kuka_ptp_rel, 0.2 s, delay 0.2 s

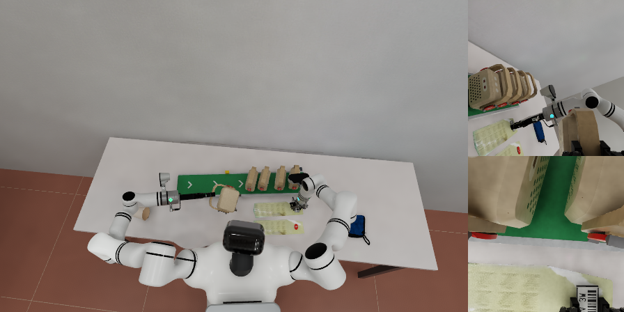R joints 48 85 -152 -53 86 54 17, 346 -293 15, 0 0 -100, 10 -100 0, 25. L joints -11 -78 110 70 -146 -74 40, 303 124 308, 19 -96 -21, -33 -26 91, 22. Camera -120 2 1398, 49 2 -87, 1 -100 -2

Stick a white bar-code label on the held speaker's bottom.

R: PTP_REL {A1 -0.95, A2 -5.00, A3 1.80, A4 -6.61, A5 1.87, A6 1.14, A7 0.68}
R: GRIP(14.0)
L: PTP_REL {A1 0.11, A2 -0.33, A3 0.09, A4 -0.50, A5 -0.37, A6 -0.34, A7 -0.29}
L: GRIP(0.4)
